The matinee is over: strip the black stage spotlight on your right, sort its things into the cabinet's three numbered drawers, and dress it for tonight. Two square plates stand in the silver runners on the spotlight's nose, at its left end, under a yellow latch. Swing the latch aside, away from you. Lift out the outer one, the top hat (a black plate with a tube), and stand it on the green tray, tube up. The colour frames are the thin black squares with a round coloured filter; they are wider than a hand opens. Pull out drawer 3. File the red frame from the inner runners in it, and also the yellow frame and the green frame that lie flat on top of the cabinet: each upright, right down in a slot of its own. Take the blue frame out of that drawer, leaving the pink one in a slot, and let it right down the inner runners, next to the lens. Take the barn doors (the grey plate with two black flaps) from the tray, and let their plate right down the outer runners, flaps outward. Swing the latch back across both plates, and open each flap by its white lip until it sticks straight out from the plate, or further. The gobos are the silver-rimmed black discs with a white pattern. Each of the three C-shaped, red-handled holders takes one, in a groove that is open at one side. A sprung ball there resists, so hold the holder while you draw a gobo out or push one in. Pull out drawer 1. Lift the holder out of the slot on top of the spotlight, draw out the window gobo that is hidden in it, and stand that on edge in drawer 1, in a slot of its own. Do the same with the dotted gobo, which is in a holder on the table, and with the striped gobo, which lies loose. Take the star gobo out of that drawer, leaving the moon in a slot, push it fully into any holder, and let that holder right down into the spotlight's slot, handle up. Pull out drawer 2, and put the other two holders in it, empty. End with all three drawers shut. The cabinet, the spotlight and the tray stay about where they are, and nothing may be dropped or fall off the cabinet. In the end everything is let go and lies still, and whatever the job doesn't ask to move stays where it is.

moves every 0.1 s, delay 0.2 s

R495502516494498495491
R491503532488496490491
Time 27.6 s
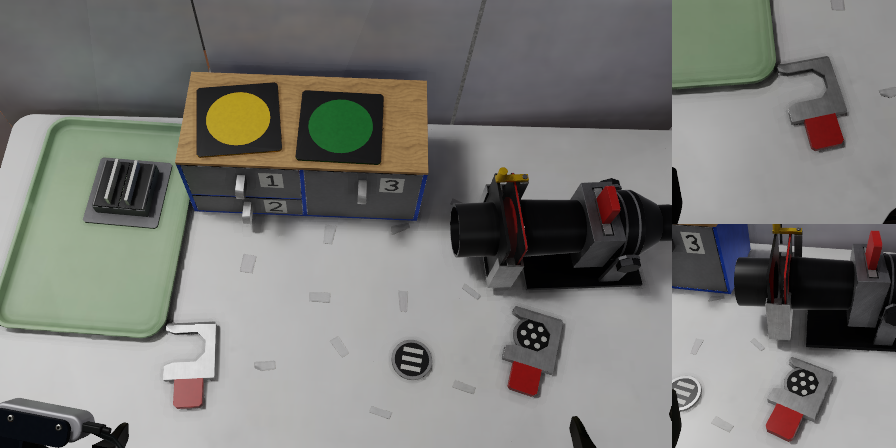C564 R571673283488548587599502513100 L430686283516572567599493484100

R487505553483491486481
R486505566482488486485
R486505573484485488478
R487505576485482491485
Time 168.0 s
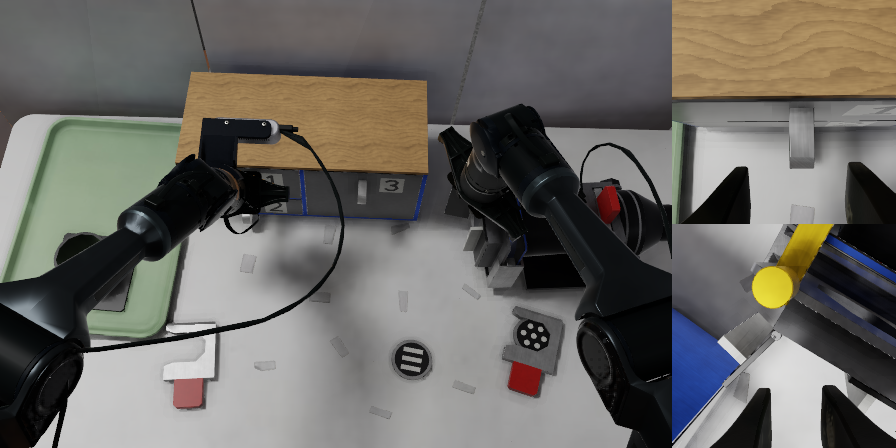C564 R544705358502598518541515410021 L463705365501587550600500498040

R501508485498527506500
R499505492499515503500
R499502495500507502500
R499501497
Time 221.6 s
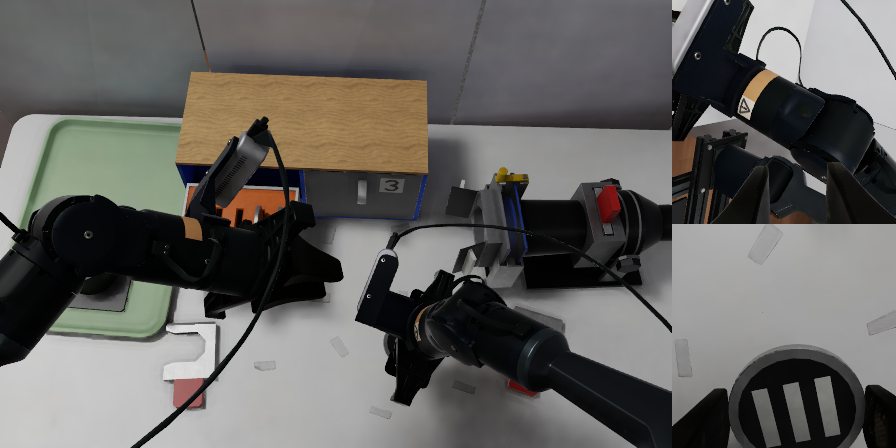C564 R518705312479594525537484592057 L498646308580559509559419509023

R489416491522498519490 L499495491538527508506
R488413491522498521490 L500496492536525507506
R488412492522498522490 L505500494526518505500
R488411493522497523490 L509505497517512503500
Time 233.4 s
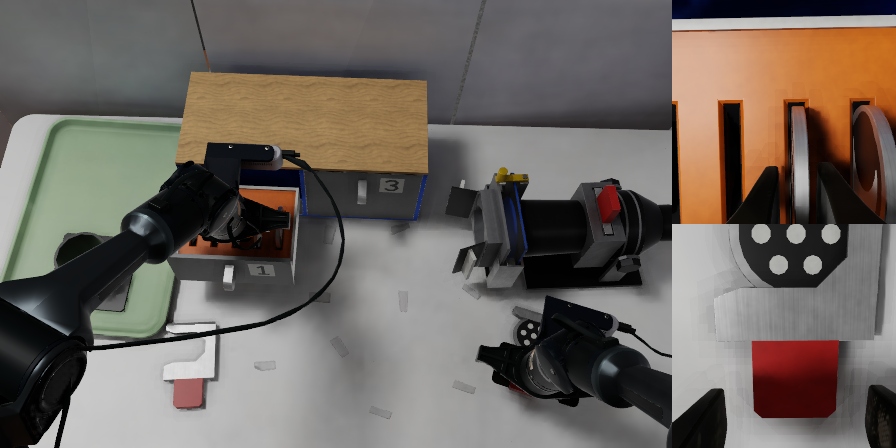C564 R564734306505599512595498469060 L463713355501595533600500497015

R503511505 L500471498
R502507505 L500459498
R502504506 L502451499
R501502505 L505459498503501497500
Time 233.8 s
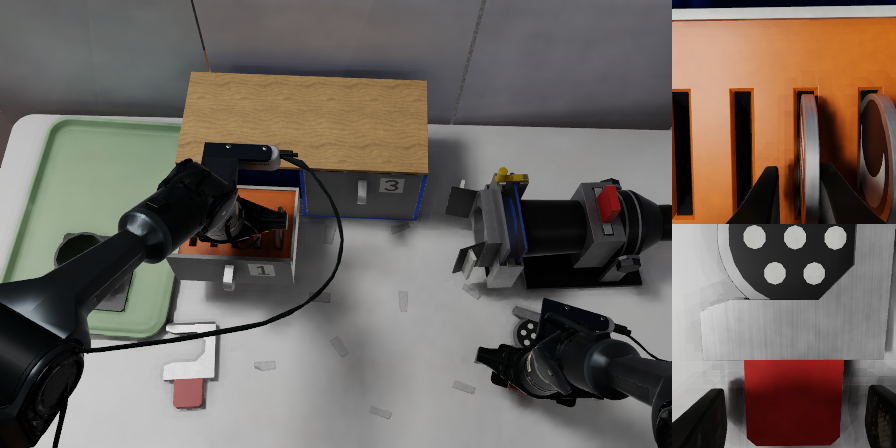C564 R565738307506599511595498469060 L462708354499595531600502498015

R500500506 L507470496503501497500
R499500506 L519468484505501492500
R499500505 L530461472507501487500
R499500505 L540450459510501481505
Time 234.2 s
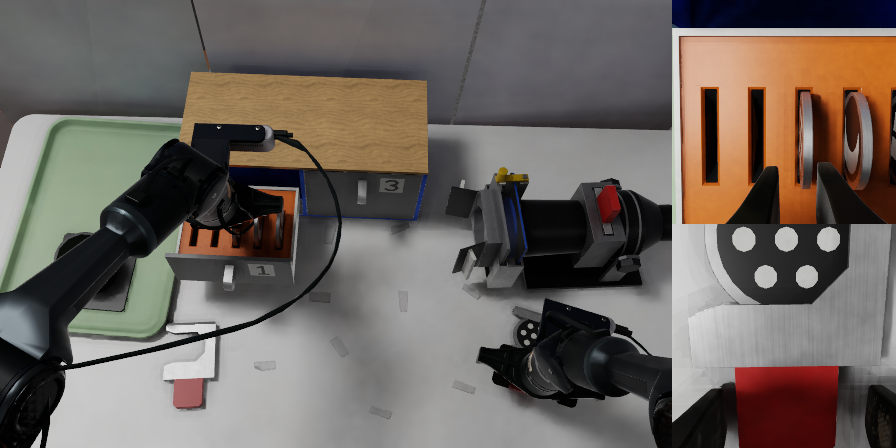C564 R566739307506599511595498468060 L463698352501594533600500498015

R499500505 L545446454512500477506
R499500504501500500460 L547443452513501473506
R499500503501500500460 L547441451513502471500
R500500501501500500460 L546441450512503470505
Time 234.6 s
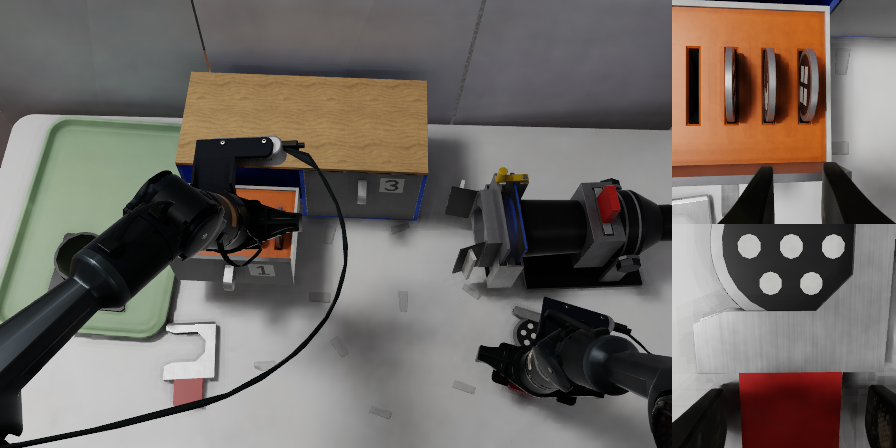C564 R565739308506599512595498469046 L475682338520588543598480497021

R500500500500500500461 L546440450511504469500
R499500500500500500461 L544441450510506468500
R499500500500500500461 L542441451509508467500
L533451461507507473500
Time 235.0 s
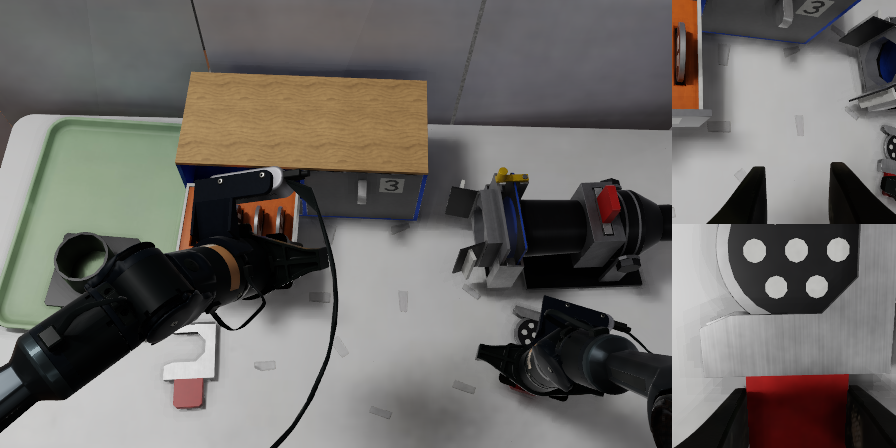C564 R566739308506599512595498469040 L489665321547572550586450490026

L524461471506506479500
L513476484504504488500
L507486492504503493500
L503490496503502497500
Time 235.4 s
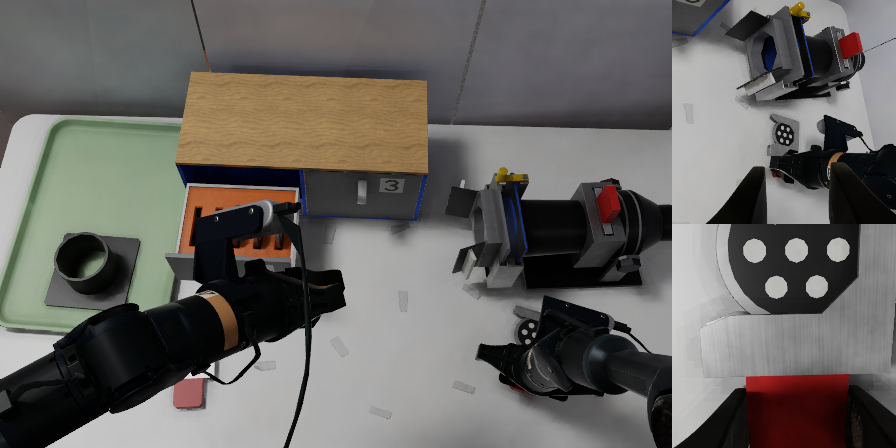C564 R566739308506599512595498469040 L498653311565557550571432484026

L503492497503501497500
L502491498503501497500
L502491498503501497500
L501493499502501498500
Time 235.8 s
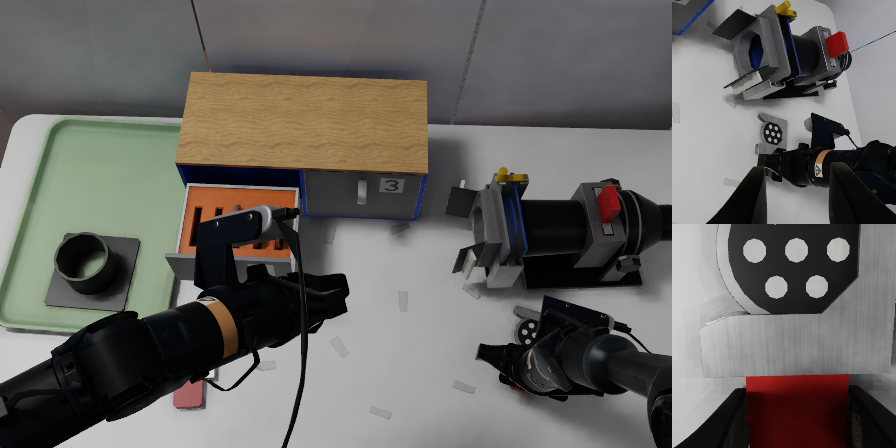C564 R566739308506599512595498469040 L498653310566555551571431483026

L501496499
L501498499
hold
hold
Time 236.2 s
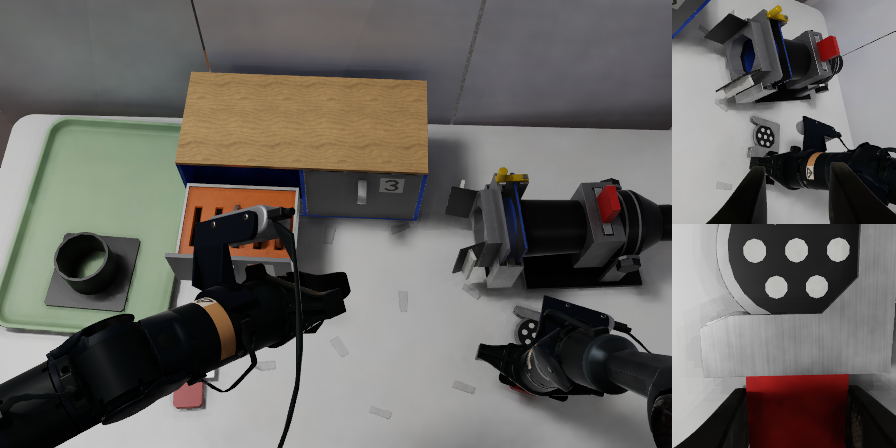C564 R566739308506599512595498469040 L499651310567554551569430482026

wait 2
R500491500
R501483500 L500499501
R500480500 L504502504
R500481499 L508505507
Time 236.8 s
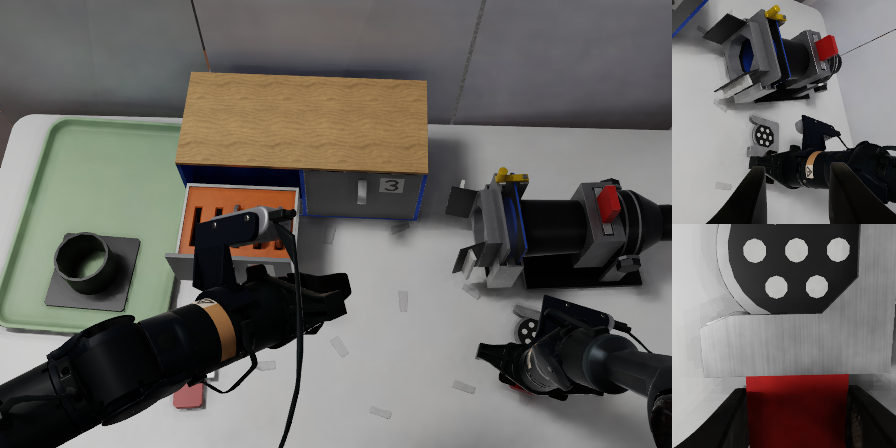C564 R566737309506599512595498469040 L499651310568553551569430481026

R494481499501499502490 L510507508
R489480500503497503490 L511509509
R474467500506493507490 L507506507
R462455499508489511490 L504504506
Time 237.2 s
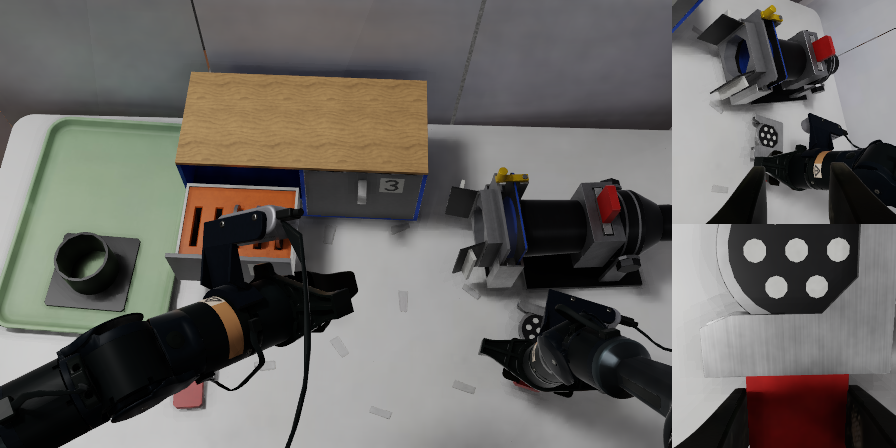C564 R565732308505599512595499469040 L501652311568553551569430481026

R453444498510486515490 L502502505
R449439497511485517490 L501502504
R447436496512484519490 L501502504
R447435496512484520490 L501502504
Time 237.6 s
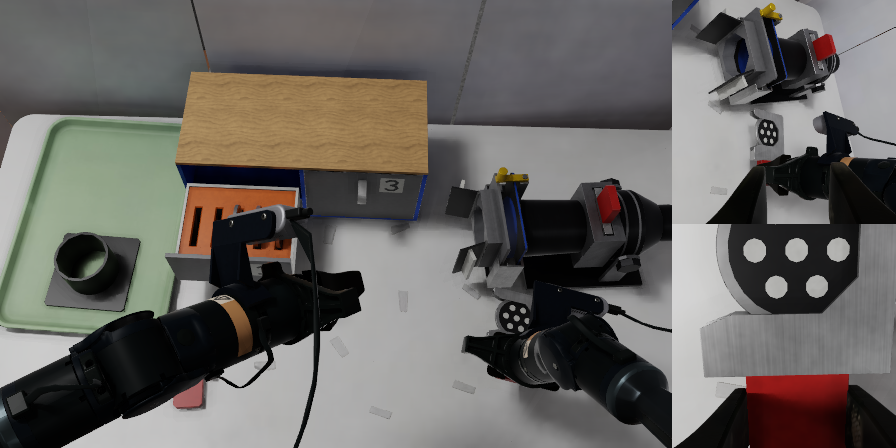C564 R552717308490597522597514482040 L502653311568553550569430481026

R448434495512483520490 L501501503
R448433493513483521490 L500500502
R448432492514483521490
R449432492514483521490
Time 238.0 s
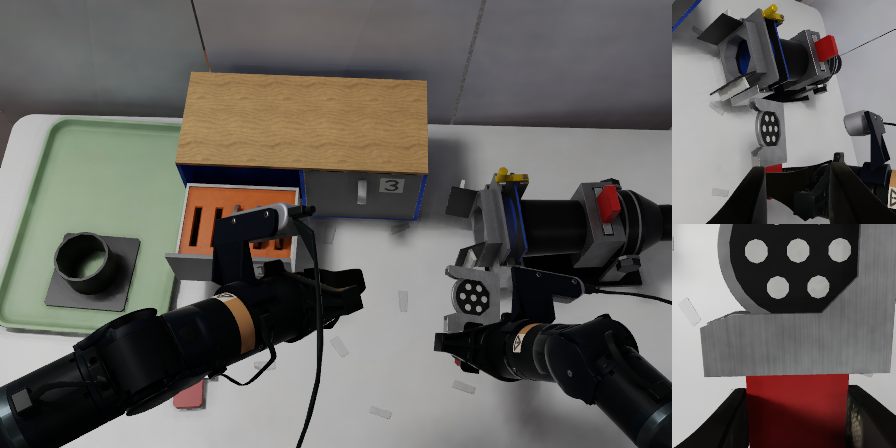C564 R535697308466589530594535501040 L502653312568553551569430481026

R450432492514484521490
R452432492514484521490
R463444493512487517490
R472455495511491514490
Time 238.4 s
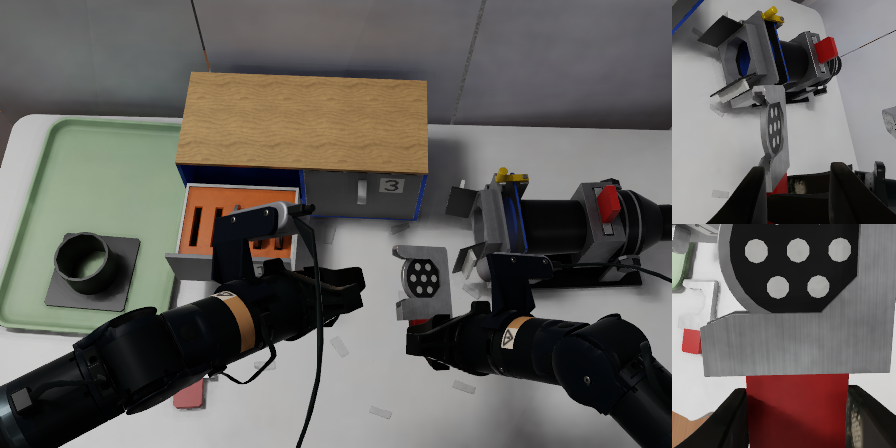C564 R519678306443576532582552522040 L502653312568553551569430481026

R485470497508495509490
R492480500506498506490
R496485501505499504490
R497486501505499504490
